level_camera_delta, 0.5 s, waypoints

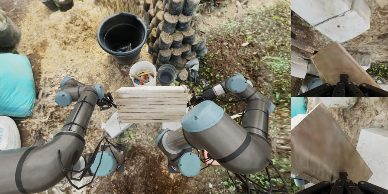R 255 865 205, -79 51 -33, 55 84 -3, 0. L -189 875 201, 82 48 -32, 25 21 95, 0. Camera 1096, 0 96 29, 100 0 0

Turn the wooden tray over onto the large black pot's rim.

R484466512533495505500 L487461524534509496499
